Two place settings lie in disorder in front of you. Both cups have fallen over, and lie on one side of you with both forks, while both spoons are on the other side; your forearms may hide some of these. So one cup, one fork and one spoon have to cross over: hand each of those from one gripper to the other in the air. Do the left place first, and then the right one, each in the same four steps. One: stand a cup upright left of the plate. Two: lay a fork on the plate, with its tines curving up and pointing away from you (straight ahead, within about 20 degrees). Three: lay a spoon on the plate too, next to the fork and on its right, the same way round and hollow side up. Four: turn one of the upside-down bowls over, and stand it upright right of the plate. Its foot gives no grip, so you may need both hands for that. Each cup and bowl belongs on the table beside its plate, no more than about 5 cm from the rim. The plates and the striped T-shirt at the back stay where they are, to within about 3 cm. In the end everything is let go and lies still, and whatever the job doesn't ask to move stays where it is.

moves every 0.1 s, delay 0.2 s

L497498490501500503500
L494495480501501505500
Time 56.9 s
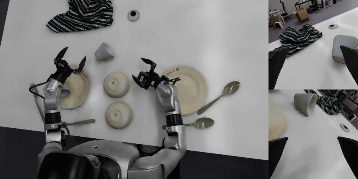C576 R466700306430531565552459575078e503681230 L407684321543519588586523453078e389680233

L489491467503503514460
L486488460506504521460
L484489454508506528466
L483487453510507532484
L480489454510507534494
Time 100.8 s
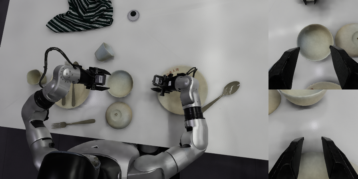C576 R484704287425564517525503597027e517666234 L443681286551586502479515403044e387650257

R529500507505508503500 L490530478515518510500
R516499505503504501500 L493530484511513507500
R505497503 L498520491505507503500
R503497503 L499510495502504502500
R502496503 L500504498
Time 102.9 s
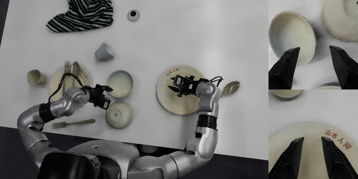C576 R499703289427559534542500591027e521665229 L440700277540591512449532420044e381656251

L503513504501499501460
L501506501501500500460
L500501501500500500470
L500500500500500500489
L499499500500500500494
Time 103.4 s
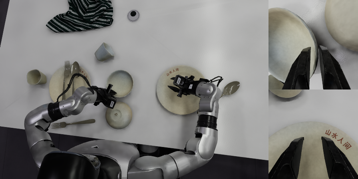C576 R499703289427559534542500591027e521665229 L443707278539591512450532420008e384660252

L500499500500500500494
L500499500500500500494
L499489500
L498479499
L487473498
L476473498
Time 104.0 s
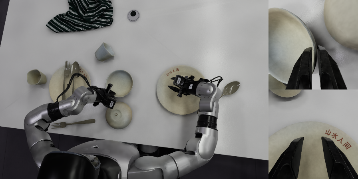C576 R499703289427559534542500591027e521665229 L442706278538592512450531419006e383659251

L468486497
L470498495501503498494
L482510497501502498494
L494517501502502497494
L502517503502501498494
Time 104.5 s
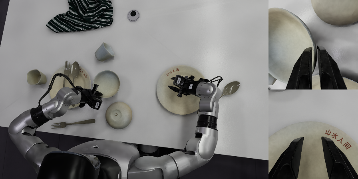C576 R499703289427559534542500591027e521665229 L429701276537592511450530419006e375654245

L500517503
L501509503
L500504502
L499502500
L499502499
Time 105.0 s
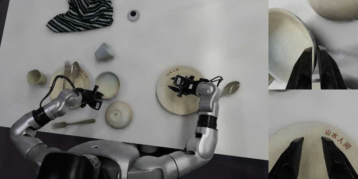C576 R499703289427559534542500591027e521665229 L429707277539591513450533420006e374656243

L499502499
L499502499
L499502499
L499502499
L499502499
L499501499
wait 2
L500501499499500500530
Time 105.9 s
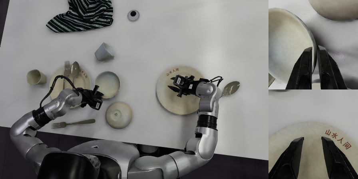C576 R499703289427559534542500591027e521665229 L429707277540591513450534420006e374656243

L500501499499500500530
L500499500500500499522
L502497502501501499505
L502497502
L502497502
L501498502
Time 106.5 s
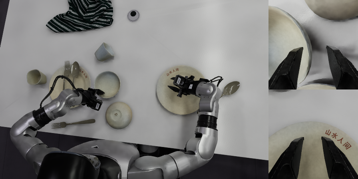C576 R499703289427559534542500591027e521665229 L428708276538592511450531419034e374656243

L496486500
L491476497
L487465501499492495540
L486460507497484491540
L488469523495474487529
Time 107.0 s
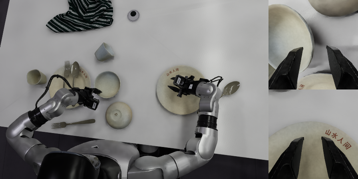C576 R499703289427559534542500591027e521665229 L425703277539591513451532419041e373653242

L492480535493469484510
L494491543492466483500
L491494547493464484500
L492497547493464484500
L492498546493464484500
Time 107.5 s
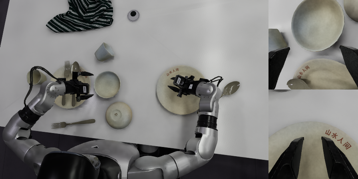C576 R499703289427559534542500591027e521665229 L423693289549584523493530405076e373652242

L491500547493465485500
L491501548493466486500
L492506543494473489500
L492511537495479492500
L492510522498488497500
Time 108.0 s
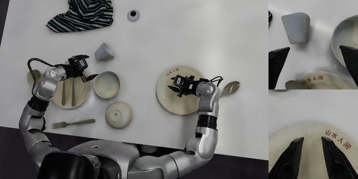C576 R499703289427559534542500591027e521665229 L423693310552576540545515412076e380658250

L494504511500494500500
L496499504
L498499502
L499498502
L500498502
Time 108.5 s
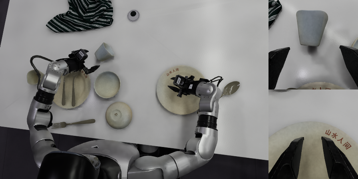C576 R499703289427559534542500591027e521665229 L421696317550575544558509419076e386659253

L500498502
hold
hold
hold
hold
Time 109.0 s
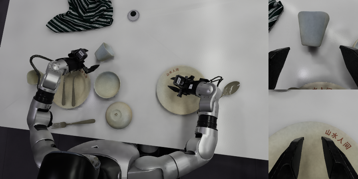C576 R499703289427559534542500591027e521665229 L421695317549575545558510420076e386659254

L504508505502501499500
L507516511504501498500
L513524518504501498500
L513530521
L514529518
L507524516
L503515508500500501460
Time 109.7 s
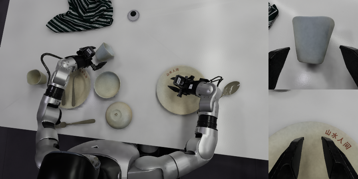C576 R499703289427559534542500591027e521665229 L428703323552571547558511419076e394662257

L498507504500500501460
L497503500500500501460
L499503499500500501460
L500502499500500501460
L500502498500501501460
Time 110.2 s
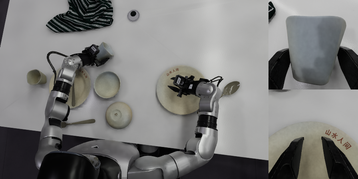C576 R499703289427559534542500591027e521665229 L429707327552571548558512420061e400661260

R491492503499501503500 L498490496500501500490
R483485505498503506500 L497477495501501499490
R471474509495507515540 L508461491511501492490
R465467511493511523540 L528449486522504484490
R460462512490514530537 L545444482531506478490
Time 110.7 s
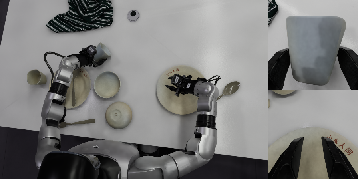C576 R495700289425557534544504590034e521665229 L427705325550571549558513420061e397663257

R457461512489515533517 L551444482535506476490
R457460513488515533506 L553447482536506476490
R457460513489514532500 L553448481536505477490
R461466512491510525500 L545456483528503483490
R464472511494507518500 L539464483521503488490
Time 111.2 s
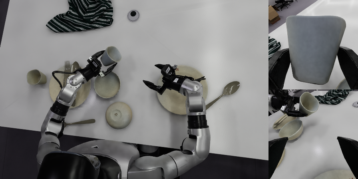C576 R478685296416527547554536576077e518669229 L444690315570531564559525423061e390674245

R479483508497504509500 L521477490512501494490
R488491502499501505500 L511487494506501496490
R496496500 L503493498503500498490
R496496500e502497501 L502494499
R496497499e502497501 L501494499
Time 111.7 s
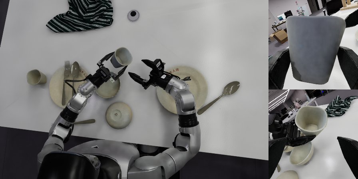C576 R469677300417514554553552567077e513673232 L456681310574508567561533428061e394679241

R496498499 L501494499
R497499500 L501495499
L500496500
L500498500
hold
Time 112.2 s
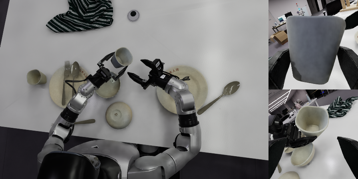C576 R468677300417513554552552568077e513673232 L456679309574506567561534428061e394679241

hold
hold
hold
R494502500500503500500
R487505500499505502500
R480504505499510505500
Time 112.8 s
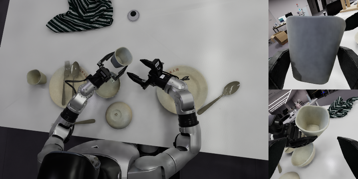C576 R467677300417513554552552568077e513674232 L456679309574506567561534429061e395679241

R477503511498514506500
R474502516499510504500
R473502519500504501500
R477505519
R480508516
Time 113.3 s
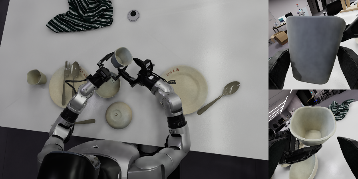C576 R458677305424508565557557559077e506679232 L456679309574506567561534429061e395679241

R488507508499500499460
R494505503499500499460
R497503499500500499460
R497503499500500499460
R497502499500500499460
